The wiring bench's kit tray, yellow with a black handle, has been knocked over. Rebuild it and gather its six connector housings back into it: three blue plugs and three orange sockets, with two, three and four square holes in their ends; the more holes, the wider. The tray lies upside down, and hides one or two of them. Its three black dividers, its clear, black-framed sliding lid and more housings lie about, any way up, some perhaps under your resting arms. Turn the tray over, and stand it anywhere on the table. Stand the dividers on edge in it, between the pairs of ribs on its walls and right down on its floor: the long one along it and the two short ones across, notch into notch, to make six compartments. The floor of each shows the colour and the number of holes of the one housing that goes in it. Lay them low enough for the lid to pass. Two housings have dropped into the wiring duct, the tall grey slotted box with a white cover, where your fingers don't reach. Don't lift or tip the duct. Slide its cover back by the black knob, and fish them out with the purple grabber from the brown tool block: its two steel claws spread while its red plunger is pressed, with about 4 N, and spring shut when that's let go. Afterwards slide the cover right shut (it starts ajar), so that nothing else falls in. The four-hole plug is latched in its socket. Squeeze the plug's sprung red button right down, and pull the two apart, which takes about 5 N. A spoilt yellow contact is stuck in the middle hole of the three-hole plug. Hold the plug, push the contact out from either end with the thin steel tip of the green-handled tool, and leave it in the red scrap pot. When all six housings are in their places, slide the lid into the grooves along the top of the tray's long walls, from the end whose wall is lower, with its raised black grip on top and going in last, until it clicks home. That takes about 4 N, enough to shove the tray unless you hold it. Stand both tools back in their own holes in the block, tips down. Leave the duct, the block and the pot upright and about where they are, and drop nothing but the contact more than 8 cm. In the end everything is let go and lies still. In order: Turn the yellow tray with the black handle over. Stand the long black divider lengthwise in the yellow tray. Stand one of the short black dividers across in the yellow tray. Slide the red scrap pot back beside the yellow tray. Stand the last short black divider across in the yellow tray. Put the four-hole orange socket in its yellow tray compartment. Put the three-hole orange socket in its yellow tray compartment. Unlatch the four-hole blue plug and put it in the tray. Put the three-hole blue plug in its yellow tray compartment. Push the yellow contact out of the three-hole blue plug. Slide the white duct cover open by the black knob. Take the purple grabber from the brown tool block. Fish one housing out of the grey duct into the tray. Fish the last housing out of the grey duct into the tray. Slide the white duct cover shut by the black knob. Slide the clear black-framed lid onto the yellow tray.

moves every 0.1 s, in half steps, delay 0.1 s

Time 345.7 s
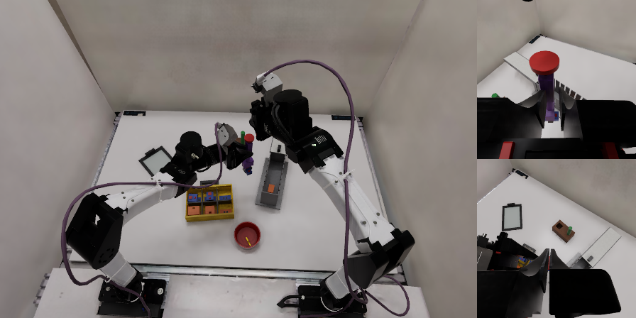C556 R506644382448534578584501555000 L506671378589504546546501411018

R391482444512444507500 L408496487503446495490
R396488452512448507500 L419506484503452495490
R400500461514452508500 L426518483504456493490
R419522475512462507500 L450538491504468493490
R438540483512472507500 L469552498506478494490
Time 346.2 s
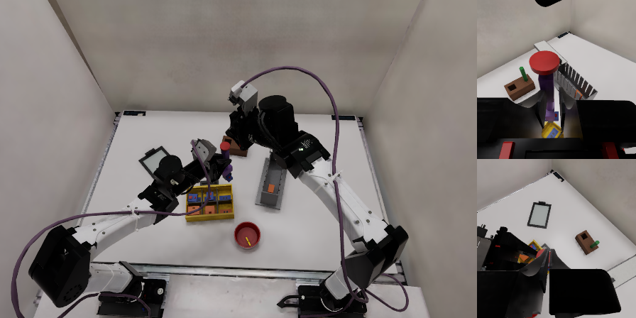C556 R490645374427531561564501576000 L489672371572502569569502428018

R460556492509480505500 L490560505505488496490
R473556495510486506500 L501562510505494496490
R481548493509490505500 L510574511501498498490
R487546490509492505500 L513588510496500502490
R490512489510492506500 L512564507
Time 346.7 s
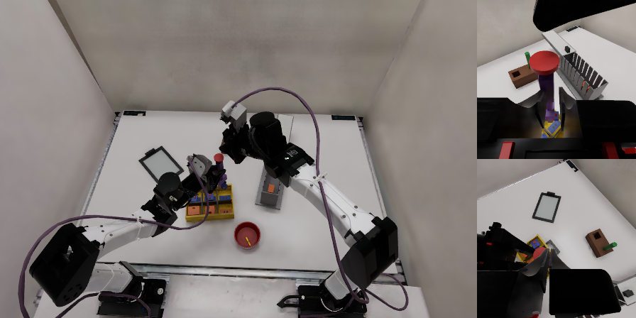C556 R485663373423535554558502581000 L485685370567502574574502433018

R490484489513492510500 L510534506
R490460489514494511500 L510504506
R492456490514494511500 L510498506505500496490
R493464489512496507500 L510506506
R494466487510496506500 L509510505
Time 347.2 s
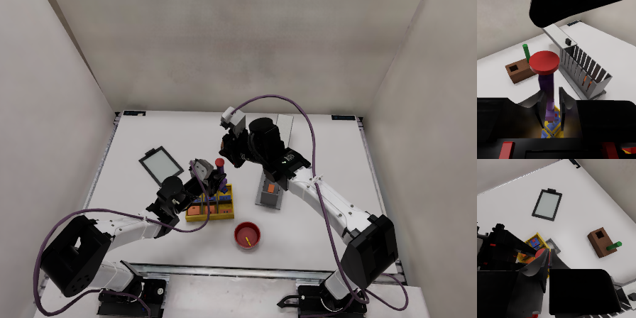C556 R485666374422534553557502582000 L485690370567502574574502433018

R496470488510496506500 L509514505
R495480490507496504500 L505510503
R494492494 L503504502
R494504499
R497510501
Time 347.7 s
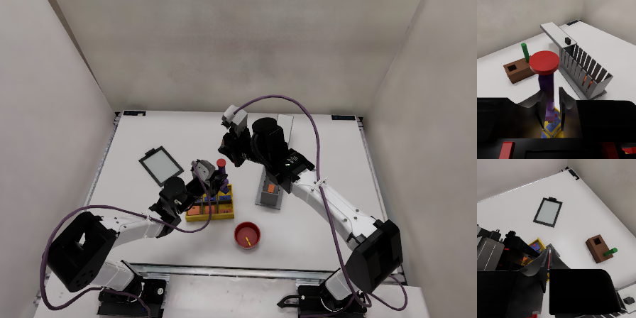C556 R485661372420528553556499583000 L486692371567502574574501433018

R499510502
R499510502
R499510502
R499510502
R499510502
R501508503
R501508503
R499508502
R499508502
R499508502
R502504501
hold
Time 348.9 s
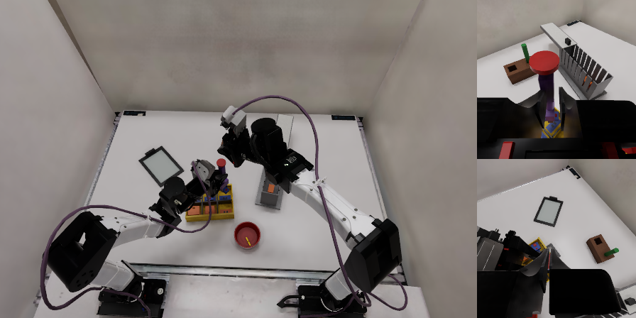C556 R484662372420529553555500583000 L486691371567502574574501433018

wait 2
R497518501502500504500 L500504500503500499490
R493534500506500506500 L501510503504500498490
R493558500506500506500 L501520503
R493558500508500507500 L497526501
R492544505509500508500 L494530499
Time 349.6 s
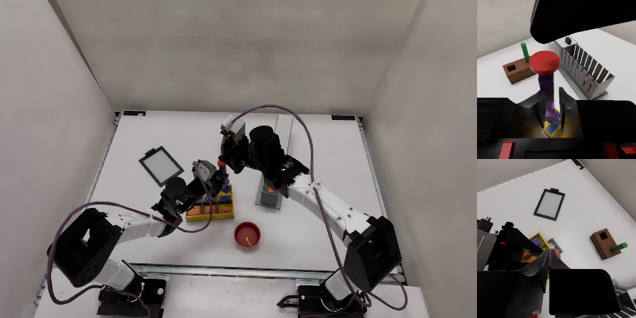C556 R484672371421532552555501584000 L487693372567502574574501433018

R493536508511502509500 L493534496
R492526509509502508500 L493536496
R493524508508502507500 L490536497
R494522510508502507500 L491528495
R495524509506502506500 L491520495
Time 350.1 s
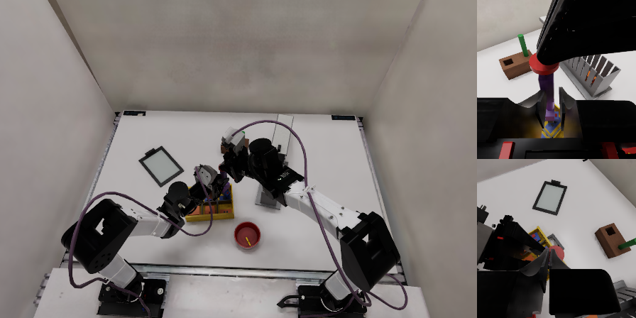C556 R484683371420532551554501584000 L487701372567502574574501433018

R500544504502502501500 L492492498509498493490
R503560499495502497500 L494470499513498489490
R509576493488504493500 L495452501517498487490
R514596488482504487500 L497430501525500482490
R521614480475504480500 L499412502530500478490
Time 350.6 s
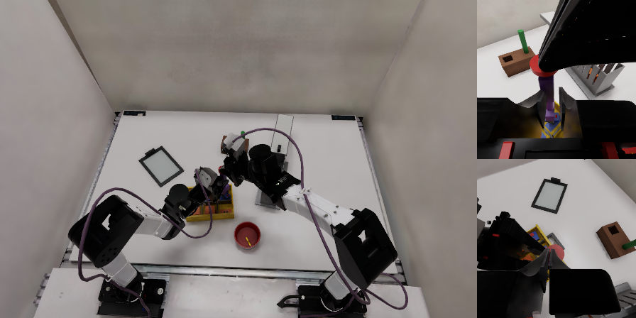C556 R484688371420530552554500584000 L487703372567502575575501433018

R525630473470504477500 L499396502534500474490
R529628471466504475500 L501388503537500473490
R529630468464504474500 L501380503538502472490
R531624467463504473500 L501378503537502473490
R531620467461504472500 L502376501537502473490
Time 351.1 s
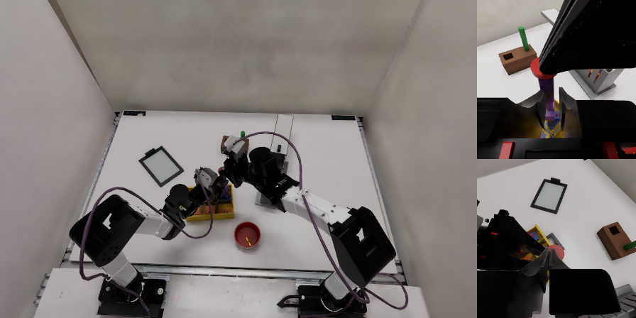C556 R483690371420529552554499584000 L486705372566503575575501434018

R531612467461504472500 L502368501534502474490
R531602467461504472500 L502360501534502474490
R529586468463504473500 L500350500533502476490
R530572469463504473500 L499338502533500476490
R526530476470504477500 L501348503528500480490
R524494484478504482500 L502358504522502483490
R521440492486506489500 L502370504516502489490
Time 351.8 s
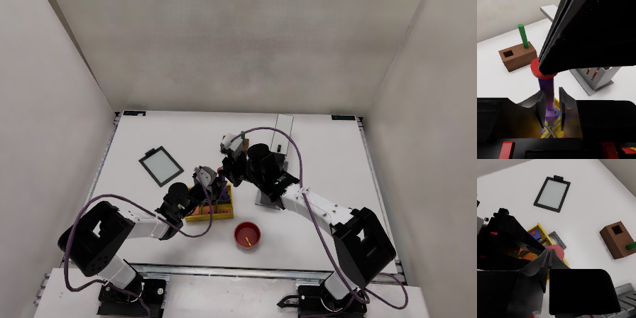C556 R483687370420533550553501585000 L485702371566508575575501434018

R516394496491506495500 L501390503508502495490
R515364498498506499500 L504398498505504499490
R517350499502506501500 L507408492503508499490
R548384501499512497500 L498436480501524503490
R578422503495518492500 L491462469498538503490
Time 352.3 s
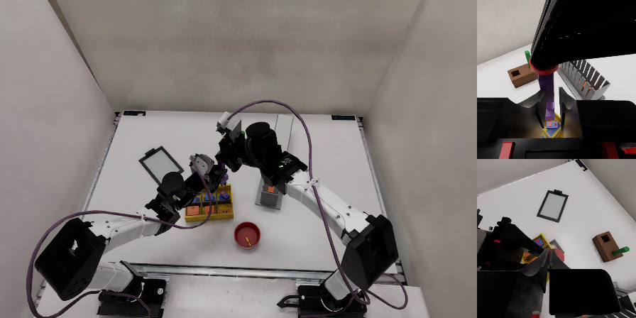C556 R482665371420532550553501585000 L486684371567501574574501433018

R617458503488526486500 L500470465499554506490
R643464507485532482500 L509464470502564504490
R653448506487534483500 L541462475503568502490
R652434500490534485500 L562464482504568500490
R649432496492532486500 L570486484502560504490
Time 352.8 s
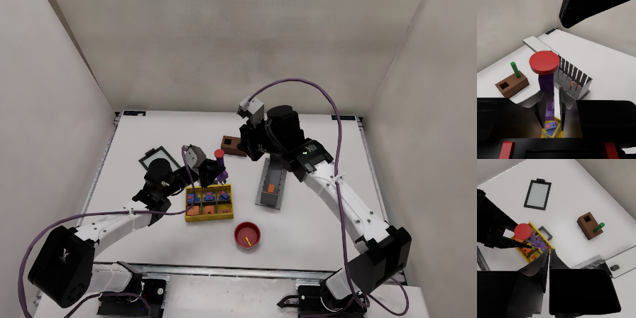C556 R501658374431543558566503575000 L487676369585500553553501415018

R647438495490532485500 L563498484500552504490
R628442500493528489500 L566496484501552505490
R609446505498524492500 L577490485502556504490
R566468502499516495500 L599488494501558505490
R535492500496508495500 L615492495501560505490
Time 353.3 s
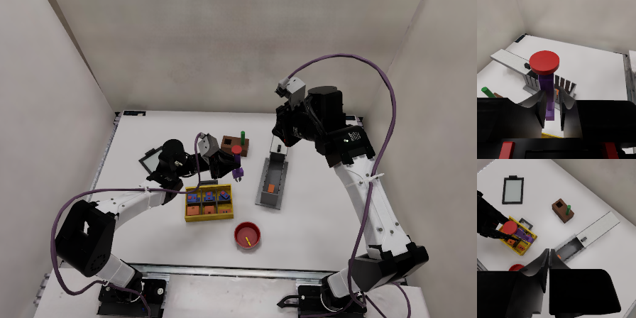C556 R525645376445547569579501562000 L501675371597501526526501403018

R514506499496504495500 L627496495499556506490
R511504502 L628496497499548506490
R509494501 L608496499500536504490
R511490502 L590494503502528504490
R508490502 L550498498501518505490
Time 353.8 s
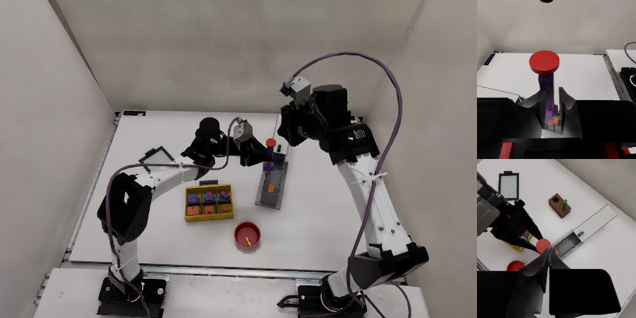C556 R527646376447550569580501560000 L527672374600500498498502400018

R506490501 L520502498500512504490
R503492502 L499508495499506506490
R502496501 L494508494500506504490
L495506497500504504490
L495506497500504504490
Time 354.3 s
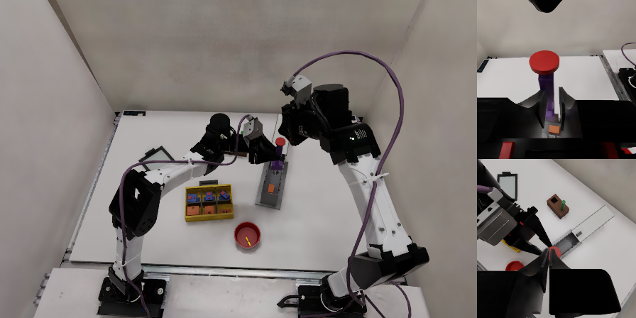C556 R528645376448550570580500560000 L532671374600500493493503400018

L495504497
hold
hold
L500494500
L500494500
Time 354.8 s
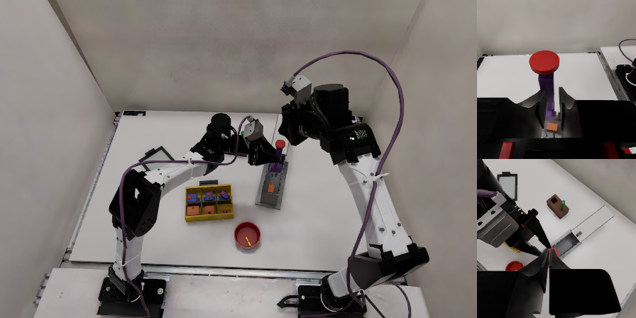C556 R528645376448549570580500560000 L531673373600503491491502400018

L500494500
hold
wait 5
R500530507505498503500 L497516498501514498490
R500562516510498503500 L491536495503528499490
R497588512508498502500 L494552499505534499490
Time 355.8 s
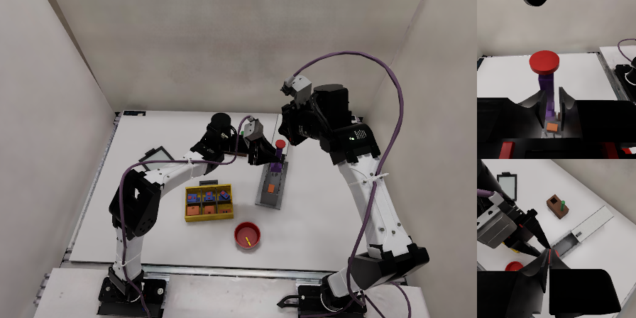C556 R528647376448550570580500560000 L532673372599502488488502401018

R492580509508498502500 L494568510504532500490
R488558509513496506500 L494572513503520499490
R489552507516496505500 L497564510504510498490
R491550504513496506500 L497558505504504498490
R491548504511496504500 L496562502
